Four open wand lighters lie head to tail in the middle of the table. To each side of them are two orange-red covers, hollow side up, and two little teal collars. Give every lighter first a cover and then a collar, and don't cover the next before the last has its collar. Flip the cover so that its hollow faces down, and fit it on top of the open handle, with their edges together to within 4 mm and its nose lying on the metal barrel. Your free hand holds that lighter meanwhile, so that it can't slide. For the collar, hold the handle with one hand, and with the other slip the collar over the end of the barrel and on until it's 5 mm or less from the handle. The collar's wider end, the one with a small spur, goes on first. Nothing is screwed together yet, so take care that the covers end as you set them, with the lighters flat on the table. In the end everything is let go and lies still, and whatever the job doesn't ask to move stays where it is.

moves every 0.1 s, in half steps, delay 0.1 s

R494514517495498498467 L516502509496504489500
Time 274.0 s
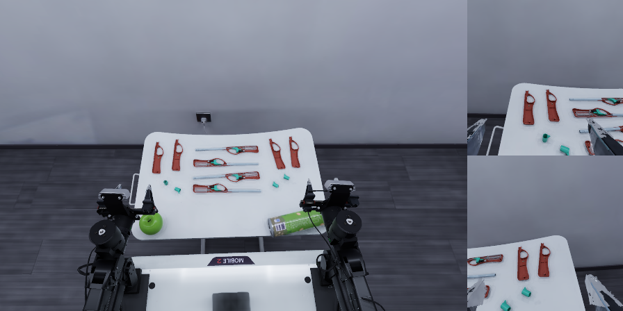C560 R569695343496518598599512502088 L426693336505516599600491497087

R485528533490496497467 L533504520492506477500
R477532549490494495479 L537498525494506472500
R475524558492494495500 L533486526499504473500
R475518560494494496500 L529482526501504474500
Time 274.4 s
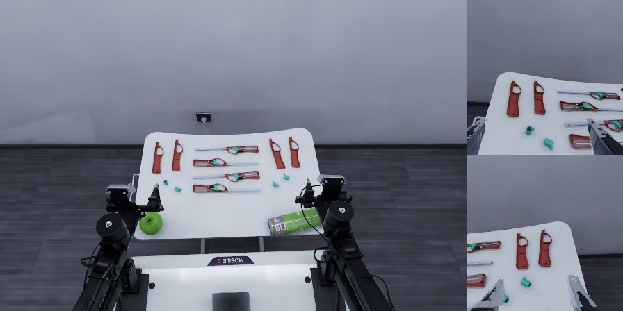C560 R567704349494530595599510504055 L432696339512523597598479493087

R474514563497494497500 L530482523501504474500
R472518563496494495500 L532484524499504473500
R472524563492492495500 L534484524499504473500
R474526563490492495500 L532486524499504473500
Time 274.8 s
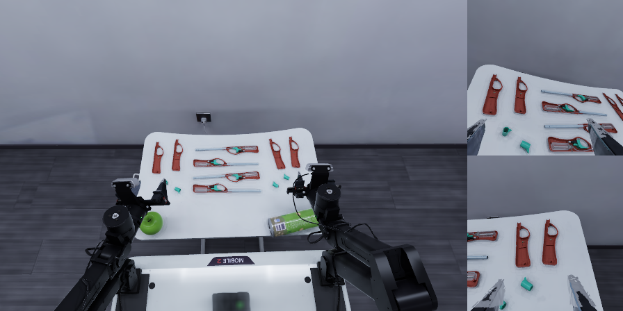C560 R562711359491540591600507506055 L438697343519525595593464491087

R473532561488492496500 L532486524499504473500
R470538558488492496500 L535486526499506473500
R469538556487492494500 L537486525499506473460
R470538558485490495500 L537486525499506473460
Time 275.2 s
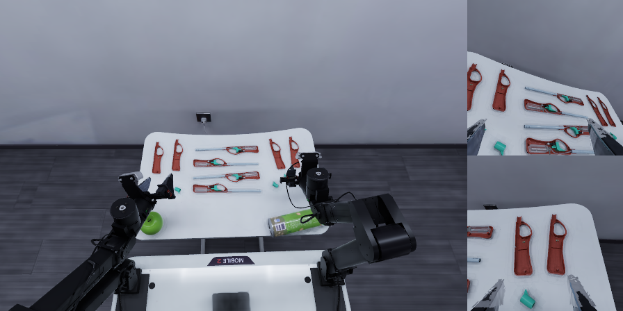C560 R557720372490550586599504510055 L445698348526527593585448491074

R471542555483492495500 L536486523499508473472
R471548553481492494500 L536488523497508474491
R472550551481492494500 L537488525496508472500
R475546548483492494500 L534488524497506474500
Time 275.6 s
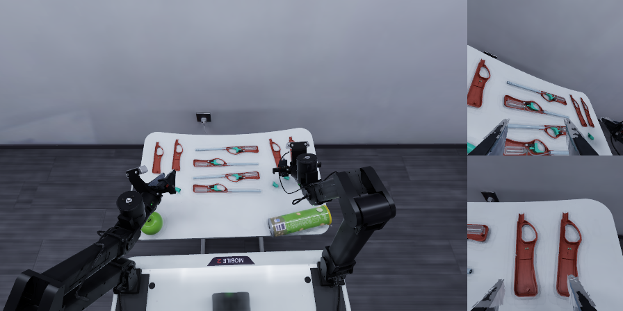C560 R553727382488558581599502513055 L450698351533527590577437491047

R481532528488492496500 L523486515499504481500
R482526521489494498500 L519488512501504485500
R483524523490494497500 L519490512501504487500
R484524521490494497500 L519490510500504489500
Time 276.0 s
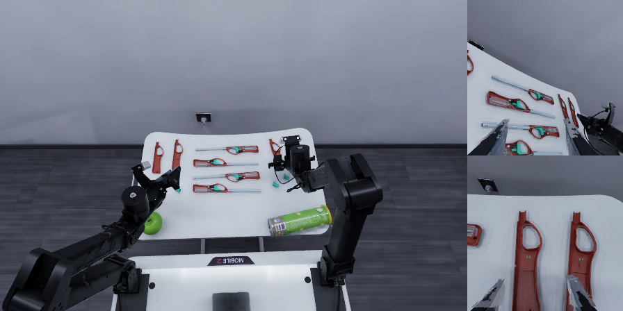C560 R550733389488564576599500516055 L454698354538526589569428491046

R487520516490494497500 L514488510503502490500
R488514513493496498500 L512490509501502491500
R489512510494496500500 L511492507502502493500
R490512508496496500500 L511490507502502493500
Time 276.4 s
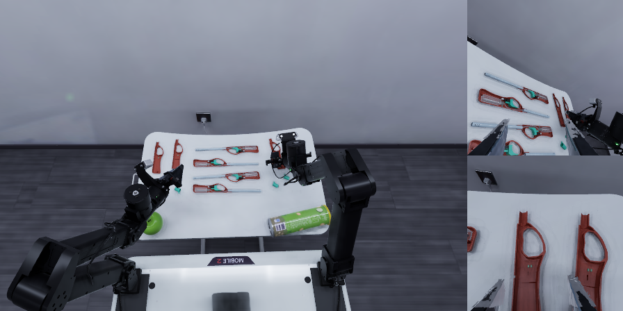C560 R548736393487568572598499518055 L456698355541525588565425492046

R491512510496496500500 L511492507502502493500
R491512510496496500500 L511490507502502493500
R490510508496496500500 L508490505502502495500
R492506503 L506490504
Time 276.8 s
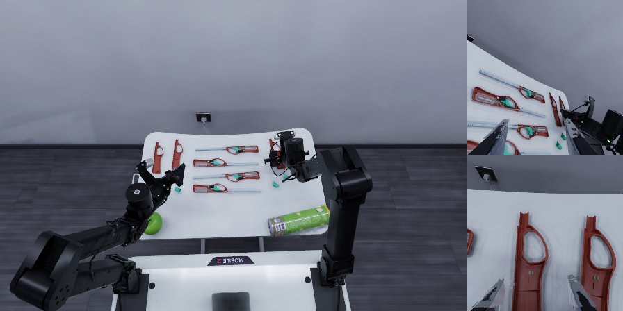C560 R547739395487570571598499519055 L458698356542525587562422492046

R494502500 L505490502
R496500500 L503490503
R496500500 L503492503
R495502498 L503492501
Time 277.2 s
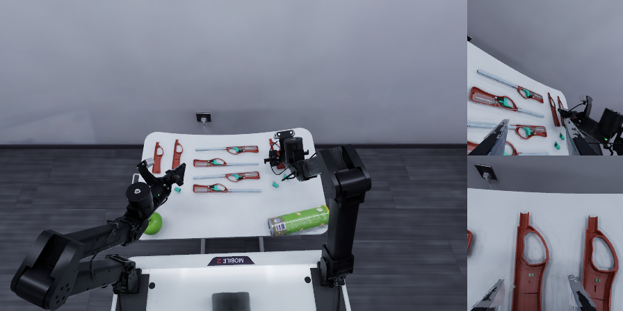C560 R547739395487570570598499519055 L458698356543524587562422491046

R495500498 L501494502
R496500500 L501496502
hold
hold
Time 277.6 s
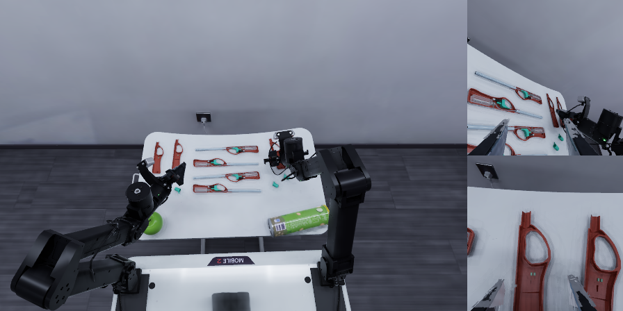C560 R547739395486570570598500520055 L458697356543523587562422490046

hold
hold
R495514515 L516502509496504489500
R492528531 L530504519492506477500
R492532535 L546502526491510469500
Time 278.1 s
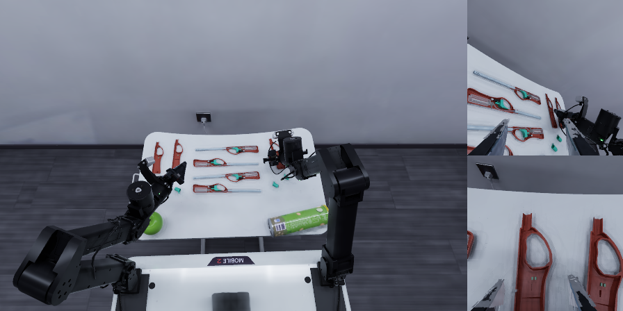C560 R546741397486571569598500520055 L460698358544523587559420492046

R492526535 L551500528489510466500
R495516527 L551500528490510461500
R497512520 L551500528488510462500
R499504513 L551500528488510462500
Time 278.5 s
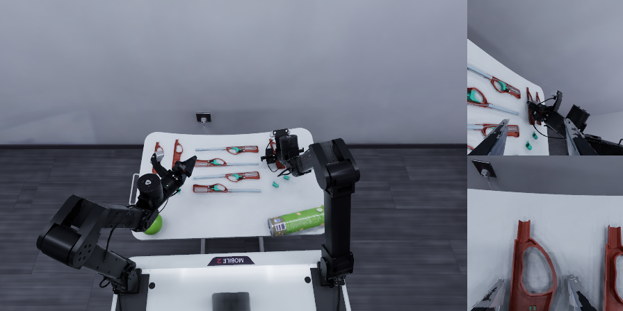C560 R544746402486571569598500520055 L469699363554519582540409495046

R501500508 L551498528488512462500
L550502526488512462500
L550500526488510462500
R503500501500500500470 L549500524489510464500
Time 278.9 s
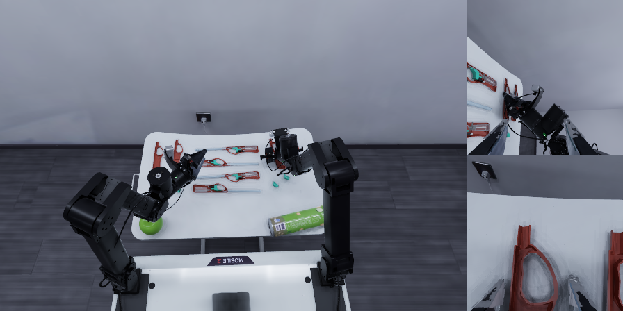C560 R544746403486571569598500520055 L478700370562512577518402500046

R503500501500500500470 L546500526489510466500
R502480499500502500482 L528500513492506477500
R502458499500502500489 L511498502497504491500
R486434497498502511489 L501498497
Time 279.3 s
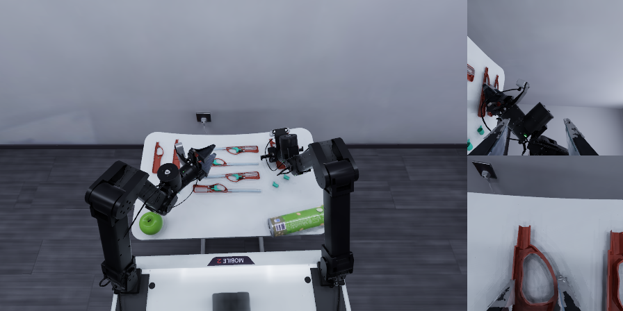C560 R544745403486571569598500521036 L485701374567505574501400506046

R471424496498502524489
R473450495497502520490
R468466493495502527490
R458472490493504534490
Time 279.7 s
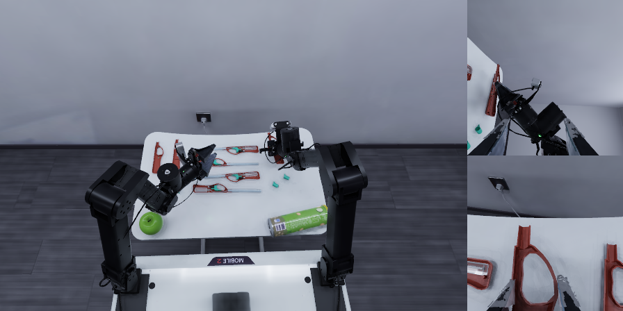C560 R541735403479570569598510519036 L485700374568504573500400505046

R448462491494504543490
R445460490493504545490
R446460492493504545490
R446460492495504544490
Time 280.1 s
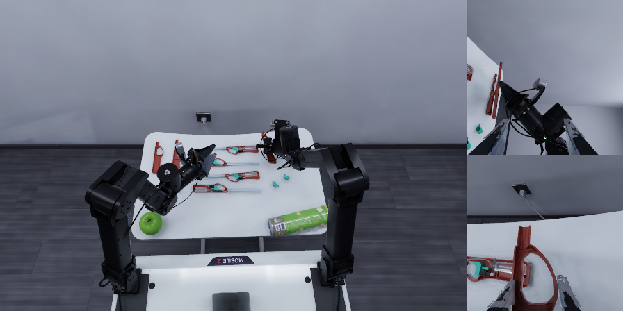C560 R532730401463566566592536515036 L485700374568504574500400505046

R446458492496504546490
R447456494496504546490
R447454494496504546490
R445452495496504546490
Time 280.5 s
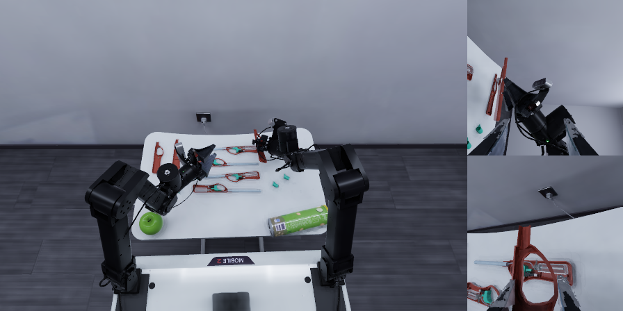C560 R524725400451558565581557511036 L485700374568504574500400505046

R446454492496504546490
R447454494496504546490
R447456494495504544490
R447458494495504544490
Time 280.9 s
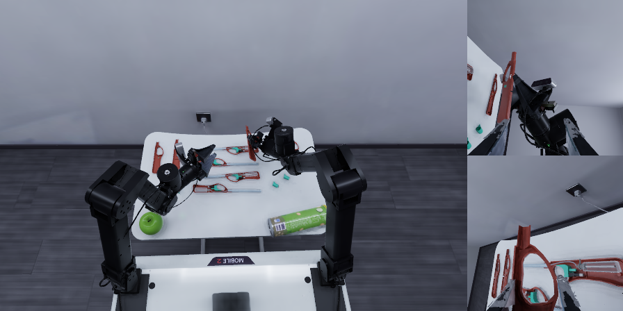C560 R514718398439545565563577506036 L485700374568504574500400505046

R448460491493504545490
R450460491493504545490
R450458491496504546490
R450460491495504544490
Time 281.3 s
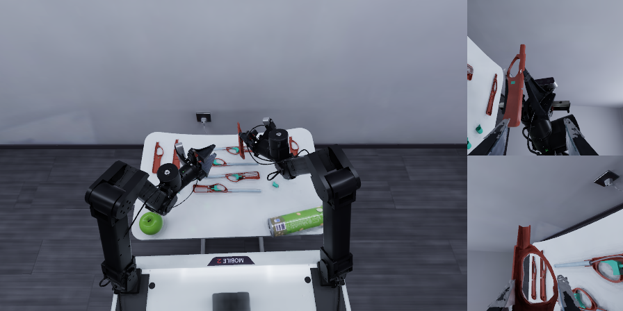C560 R505712397431531566541591501036 L485700374568504574500400505046

R468470495497502531490
R474472499497504527490
R477474500497504527490
R471472496499502526490
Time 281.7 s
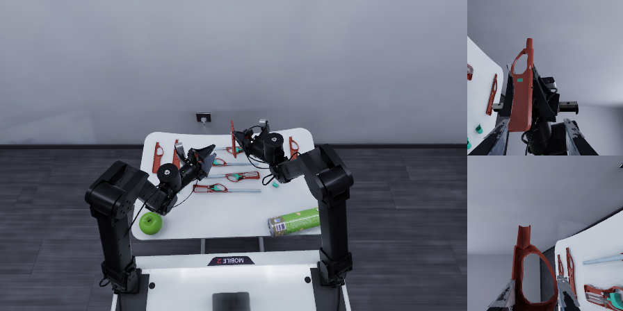C560 R499708396427519566523597497036 L485700374568504574500400505046

R480474497501502519490
R485478501500504517490
R485480501499504515490
R485482499499502515490
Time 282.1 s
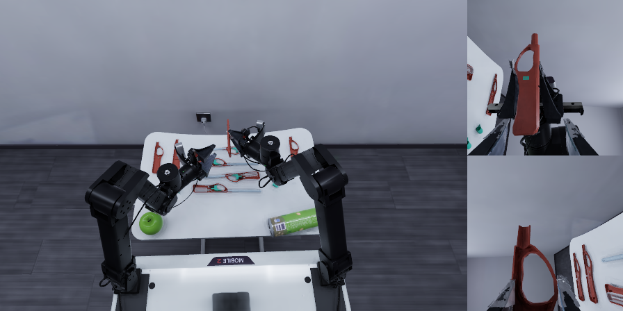C560 R495706395427512567511599495036 L485700374568504574500400505046

R485480499501502515490
R487482500501502515490
R485482499499502515490
R489484500500500511490
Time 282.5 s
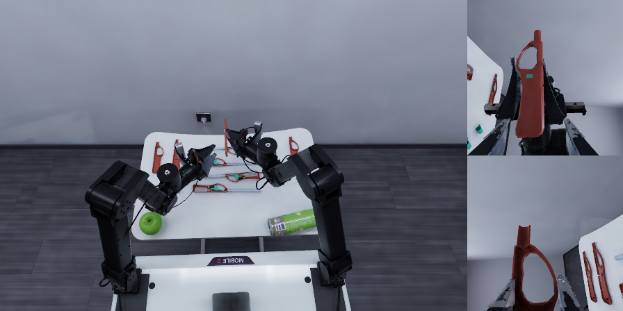C560 R493704395427507567505600494036 L485700374568504574500400505046

R494486500503500508490
R498490501
R500492500
R500492500
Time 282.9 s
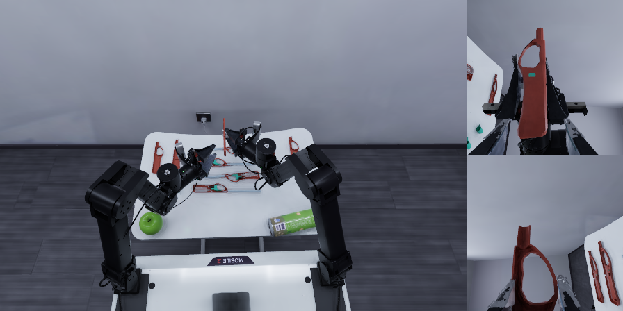C560 R492703395426505567502600494036 L485700374568504574500400505046

R500492500
R500494500
R500496500
hold
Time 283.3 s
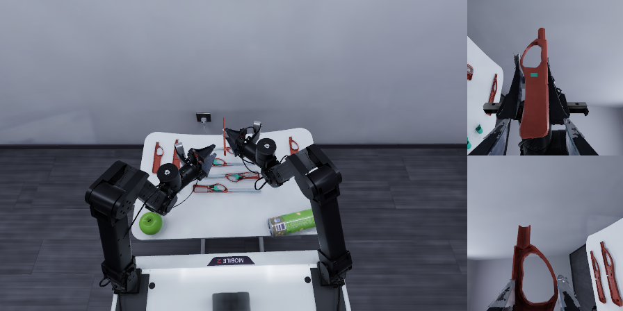C560 R492703395426504568501600495036 L485700374568504574500400505046

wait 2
L516502515
L530506529
L537508536
L531510533
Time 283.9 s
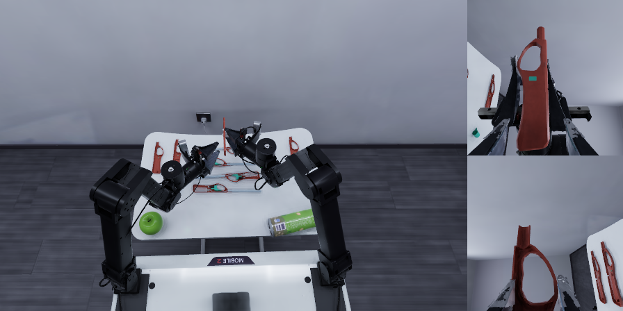C560 R492703395426504568500600495036 L489701377568503573500400505046

L522506526
L518504519
L508504510
L504504505
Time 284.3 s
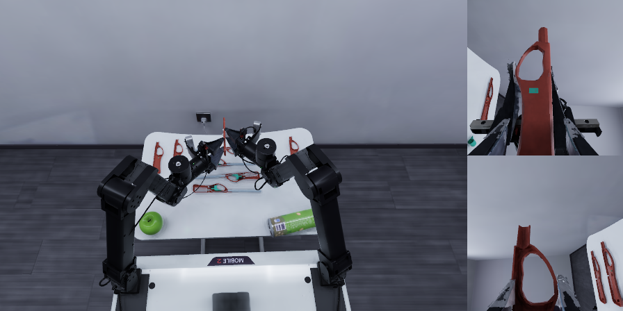C560 R492703395426504568500600495036 L493701381568504573500400505046

hold
hold
L501502502497498499470
L501502502497498499470
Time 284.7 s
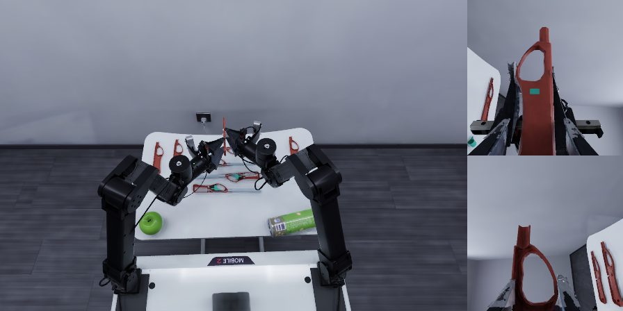C560 R492703395426504568500600495036 L493702381568504573500400505041

L501502502498500501482
L501502502498500501488
L500502500498500501488
L500502500498500501488
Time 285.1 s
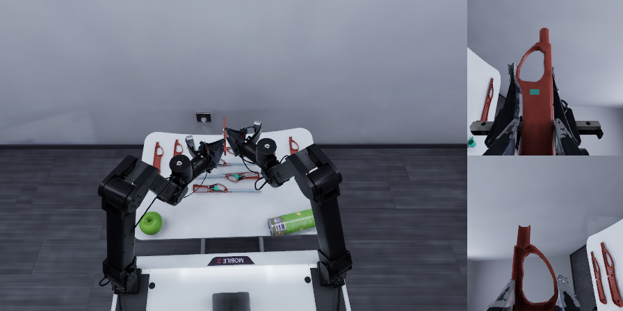C560 R492703395427504568500600495036 L493702382568504573500400505029

R497498499500500500520
R497498499500500500520
R497500499500500500514
L500492500
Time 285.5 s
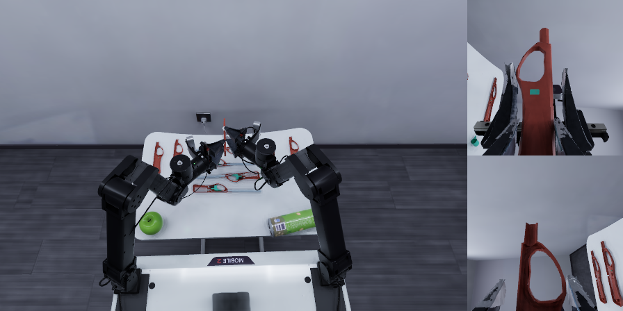C560 R491703395426504568500600495054 L493703382568506573501400507029

L500492500
L500492500
L500492500
R518500485 L499494498
R536500470499500498500
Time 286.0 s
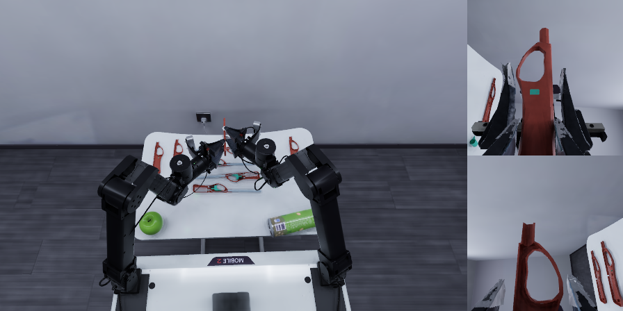C560 R492703394427504568501600495055 L493702382568505573501400507029

R544506458509490490500 L495508493509508507490
R540514453520482484500 L491516488517518517490
R529522457526476478500 L489524483523524523490
R518522463529472474500 L487530481525526527490
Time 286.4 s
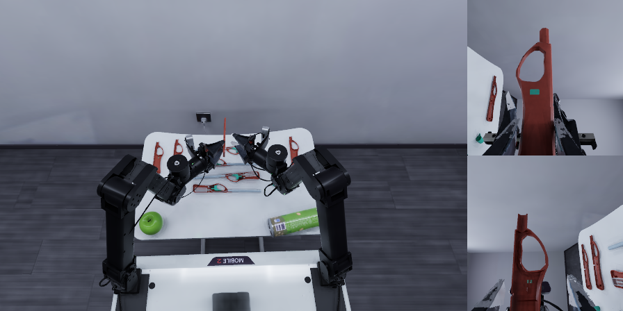C560 R501705387422505563508600503055 L491703380573504568508400498029

R512524470529472474500 L488532479527528528490
R510528471529472474500 L490530478527528528490
R510534471528472473500 L489532476527528528490
R512538468526472473500 L487532477527528528490
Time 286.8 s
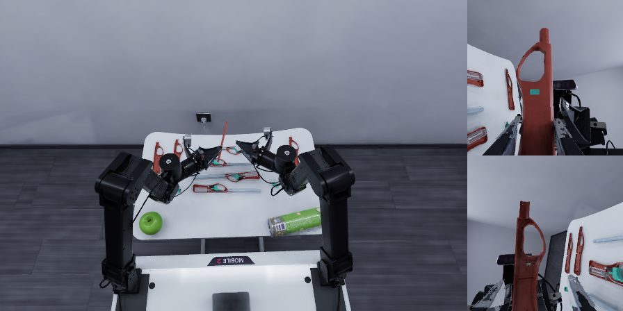C560 R503707382414506550521595524055 L489707377583506556521405478029

R512540468526472471500 L488536479526528529490
R512542468524472472500 L488536479526528529490
R512540470524472472500 L488536479526528529490
R512536470526472473500 L485536478525528527490
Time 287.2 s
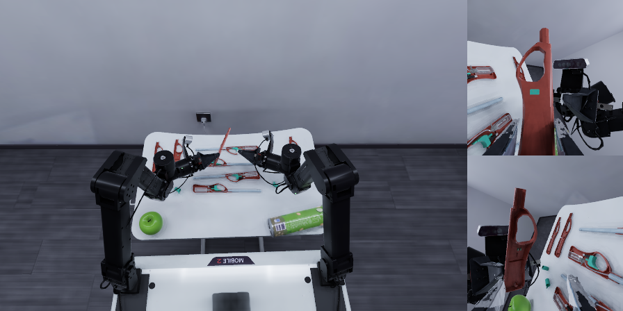C560 R505713378409513539529587540055 L487711374589511544530413461029

R512532470526472473473 L485532478525528527490
R514534467526472473473 L487530477527528526490
R514534467526472473484 L487530477527528528490
R514536467526470473500 L485532476526528529490
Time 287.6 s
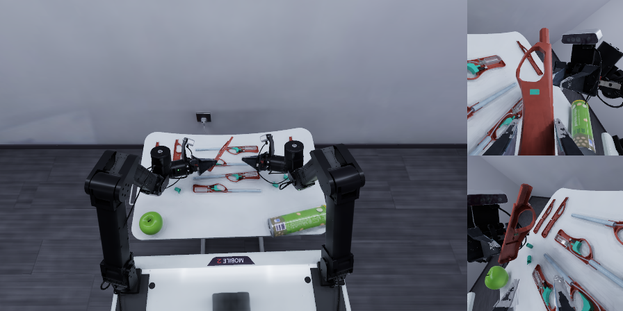C560 R508717374406522527535573559029 L484716370593520532536426443029

R515534467525470476500 L485532476525530527490
R515534465525470476500 L484532474525530527490
R515534465525470474500 L485532471524530525490
R515534465523470475500 L485530471524530525490
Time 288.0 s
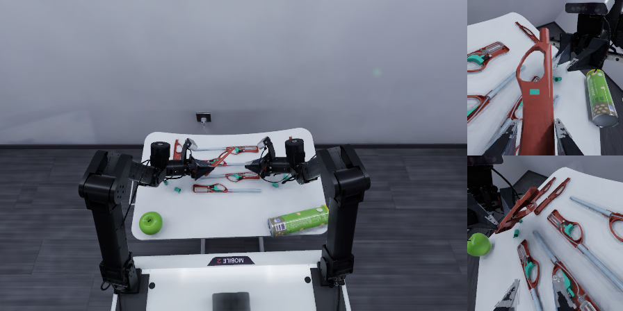C560 R511723369408535516533553578028 L481722367592534520536446424029

R517534464523472477500 L483528472524530525490
R518536463523472475500 L483528472524530525490
R517532466525472474500 L481530473525528527490
R518532468525472474500 L481530473525528527490
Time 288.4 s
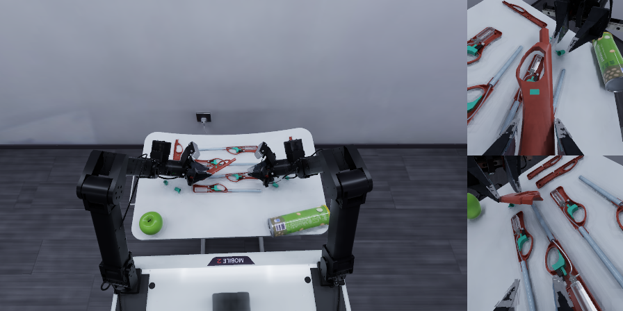C560 R513728365411546508527536589028 L479726364589544511529463412029

R517532466523472475500 L480530475525528527490
R517532464523472475500 L482528475524528525490
R509520473513480484500 L489518481514520516490
R508518476512482487500 L491516482512518515490
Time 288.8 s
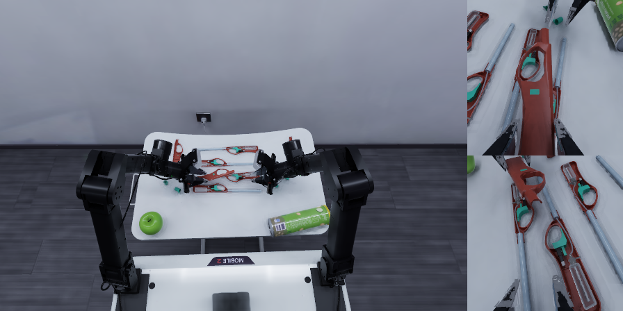C560 R516733361419558504517517597028 L475731361582557506519482404029

R510520475510484488500 L491516482512518515490
R510520475510484486500 L491518480510518516490
R507514478505488490500 L494510483506512511490
R505512479503490490500 L494508485505510509490
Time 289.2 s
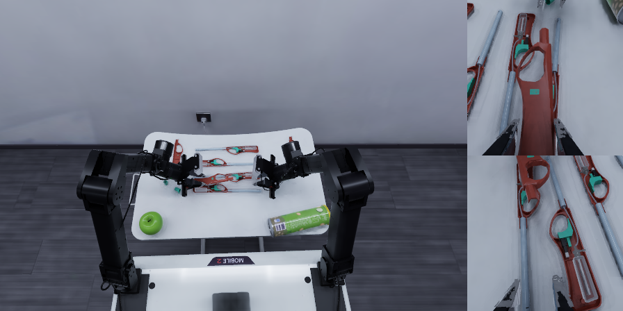C560 R518735359423564503509507599028 L474734359577563503511492401029

R507514478503490490500 L494510485506512511490
R508516476505488490500 L493514481507512512490
R508516476507486489500 L493514481507514512490
R505512479504490492500 L494510485503510508490
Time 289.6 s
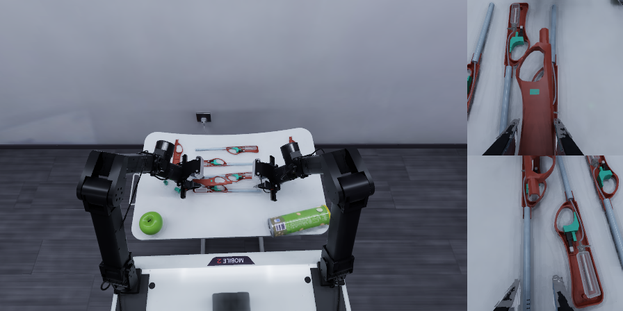C560 R520737357428569503502499600028 L472736358572569503504500400029

R502508482499494496500 L495506487500506504490
R501506485496498500500 L498502488
R500504487494498500500 L500502489
R500504487494498500500 L500502489
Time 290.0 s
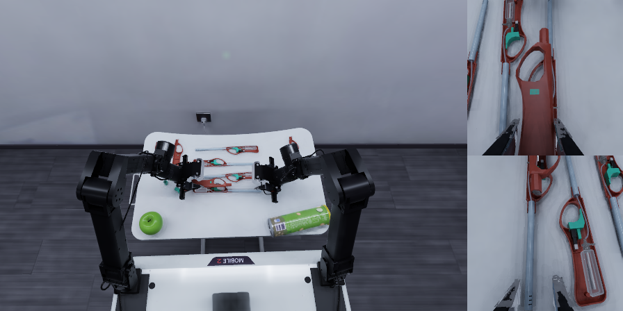C560 R520738356429570503500497600028 L472736358571570503502502400029

R500504487494498500500 L500502489
R500504489 L500502489
R499502492 L500500494
R498502494
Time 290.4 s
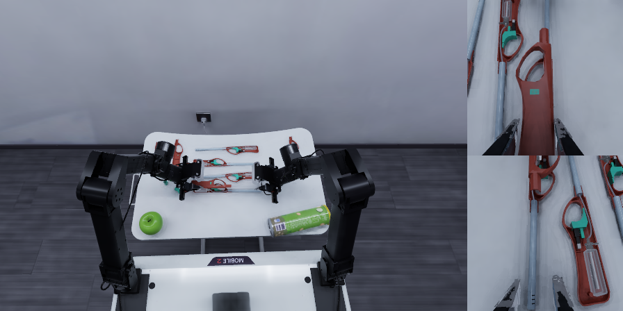C560 R520738355429571501500498600028 L472736356571570502502501400029

R499500496
hold
hold
hold
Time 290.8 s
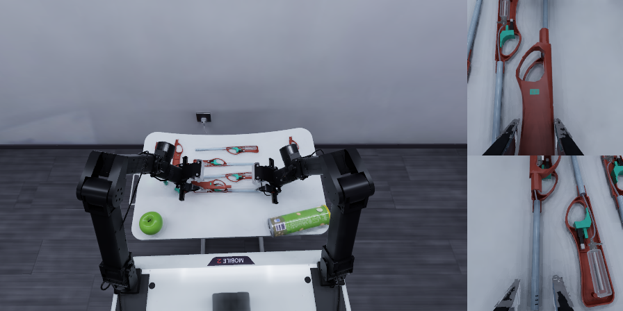C560 R520738355429571500500499600028 L472736356571571501501500400029

hold
R485514499 L502500499
R473526497 L500502500
R474524499 L501504502
R480520503 L501506502
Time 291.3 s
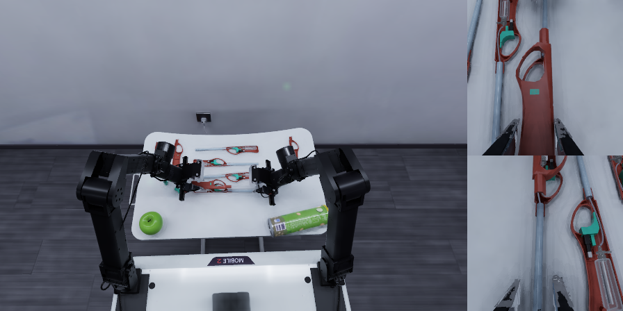C560 R516741354429570499498500600028 L472736356571570501501500400029

R483520506502506499500 L500506500
R485520506 L500508500
R491514505 L500508500
R494512507 L499510498
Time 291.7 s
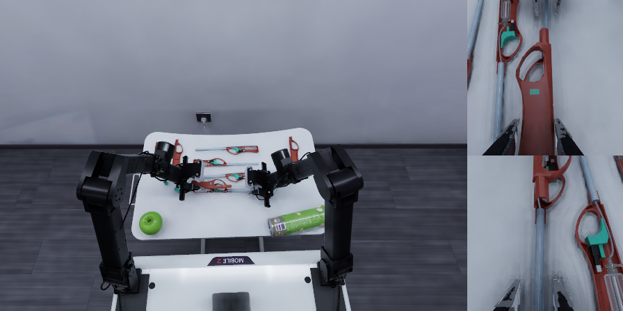C560 R513744354428569499499500600028 L472737356571570501501501400029

R493512505 L499510498498502501490
R493512505 L499510498
R498508505 L499512498
R500504506 L499512498
